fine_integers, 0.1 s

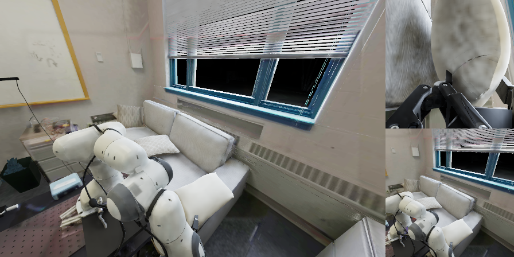R 301 -355 172, 81 57 -12, 21 -9 97, 56. Camera -26 -617 996, 65 62 -44, 71 -70 4
30146,-35508,17180,11069,17123,16811,5569

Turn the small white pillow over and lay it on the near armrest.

30265,-35359,16290,11006,17061,16857,1648
